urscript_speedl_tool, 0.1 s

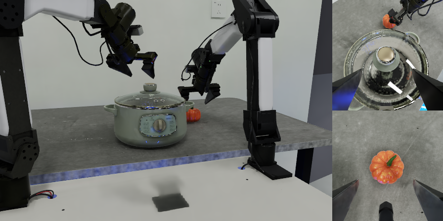R 118 245 1140, -18 84 52, 94 0 33, 89. L -79 107 913, 37 72 58, 85 0 -53, 85. Camera 334, 0 24 97, 100 0 0

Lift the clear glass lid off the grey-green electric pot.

speedl(in_tool([0.007, -0.004, 0.167, 0.00, 0.00, 0.00]), a=5) # right
rq_move(0) # right
speedl(in_tool([0.016, -0.008, 0.152, 0.00, 0.00, 0.00]), a=5) # left
rq_move(46) # left
